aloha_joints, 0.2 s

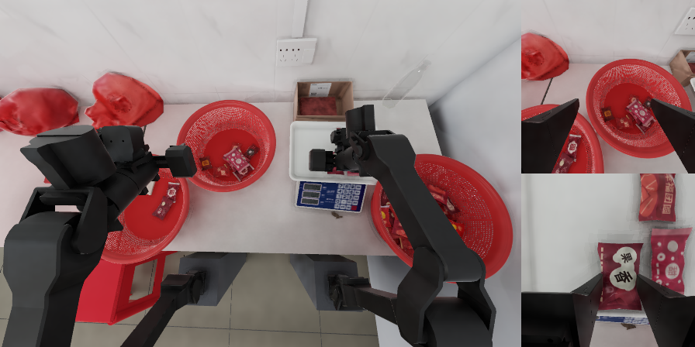R joints 2 100 80 -56 2 4, 374 -218 118, 24 -2 -97, -4 -100 1, 36. L joints 0 69 75 -45 -1 -1, 350 232 297, 77 1 -64, 2 -100 1, 86. Camera 183 -12 660, 28 5 -96, 2 -100 -5
[-0.006, 1.209, 1.303, -0.785, -0.011, -0.026, 1.00, 0.041, 1.747, 1.391, -0.970, 0.027, 0.075, 0.42]

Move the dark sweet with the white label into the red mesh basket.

[-0.006, 1.209, 1.303, -0.785, -0.011, -0.026, 1.00, 0.042, 1.735, 1.428, -1.018, 0.006, -0.014, 0.34]
